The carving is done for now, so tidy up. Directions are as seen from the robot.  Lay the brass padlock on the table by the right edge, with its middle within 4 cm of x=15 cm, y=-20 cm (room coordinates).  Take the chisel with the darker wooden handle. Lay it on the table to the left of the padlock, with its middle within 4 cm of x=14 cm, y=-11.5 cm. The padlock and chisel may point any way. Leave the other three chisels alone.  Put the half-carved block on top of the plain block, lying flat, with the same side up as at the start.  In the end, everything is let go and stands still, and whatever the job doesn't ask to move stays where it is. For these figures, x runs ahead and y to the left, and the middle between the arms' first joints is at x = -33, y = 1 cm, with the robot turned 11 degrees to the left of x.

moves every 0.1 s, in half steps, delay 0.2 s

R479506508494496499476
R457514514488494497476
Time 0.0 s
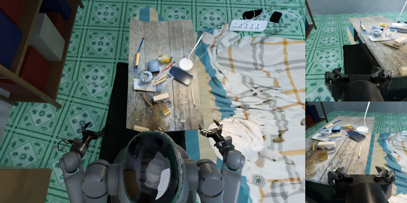C570 R583786322476559577596503528097e575746178 L417786319522559578597497475097e434748178

R436514524486490495483e667424521
R426516525483486493500
R417530515477480490500e755360612
R438522505485482491500e659408596
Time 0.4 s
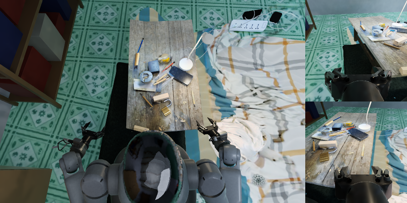C570 R577788326476564573596504528074e590741182 L417786319522559578597497475097e434748178

R442518507487484491500
R439520515483488493500
R423520519483482491500e604452679
R453516508489488493500
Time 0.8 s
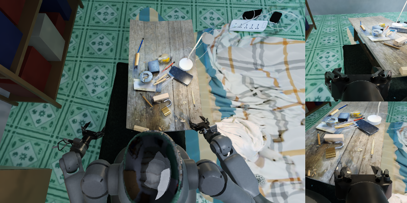C570 R565792329474573563594503534074e624724202 L417786319522559578597497475097e434748178

R456518506489488491500
R443522515483490491500e529496646
R435528516481486490500e521486673
R460530500485490491500e513480619
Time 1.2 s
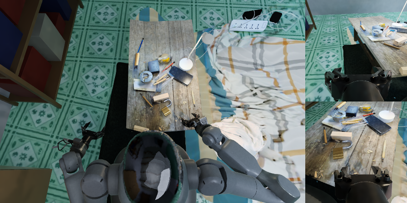C570 R553794333473579555591502541074e636719229 L417786319522559578597497475097e434748178

R456534502483488487500e500486633
R446538507479488488500
R434538508479486488500e473484667
R448532505483488487500e472484635
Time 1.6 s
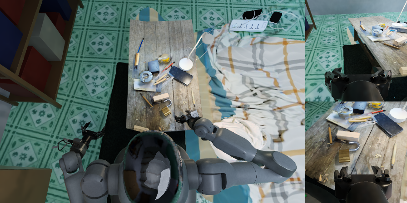C570 R544796337474584547589502546074e638718254 L417786319522559578597497475097e434748178

R456530504485488487500e468484619
R460526504487490491500
R466520505492494495500
R473512508494494497500
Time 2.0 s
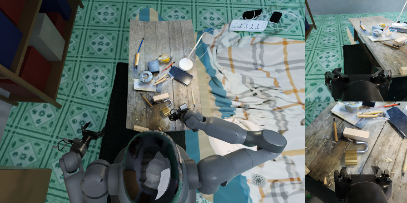C570 R535801339477590537586501551074e633716277 L417786319522559578597497475097e434748178

R478508504494496497500e478484548
R484506505496496496500
R486508503
R488506503498498498500
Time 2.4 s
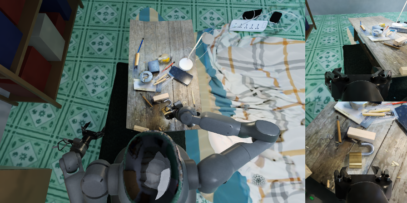C570 R530802340479592532584501554074e629714288 L417786319522559578597497475097e434748178

R488504503498498496500e483472536
R488504503e483462540
R490508501498498496500
R494508497
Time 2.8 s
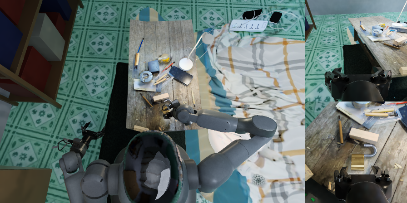C570 R527803342479593531584501555074e626712293 L417786319522559578597497475097e434748178

R496500502
Re499482508
Re499482506
hold
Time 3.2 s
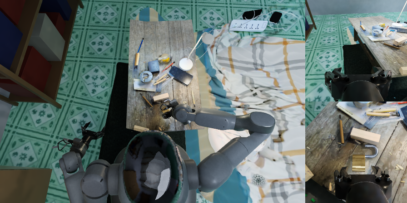C570 R526804342480594529583500555074e624710296 L417786319522559578597497475097e434748178

R500504496
R498502498
hold
hold
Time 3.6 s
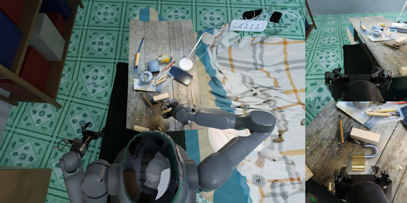C570 R527804341481594529583500555074e624708297 L417786319522559578597497475097e434748178

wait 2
R494514503
R486528505498502502500
R486534505
R491534509e479486530
R495526508500502500486e481474530
R503518506500500498486
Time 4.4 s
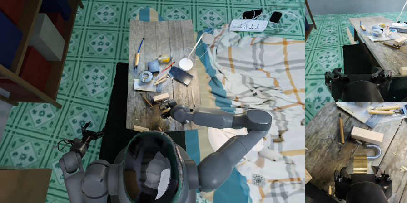C570 R524809342479594529584502554074e622710299 L417786319522559578597497475097e434748178

R502510500500500498460
R500502502500500498460
R498500500500500500460
R498500498500498500460
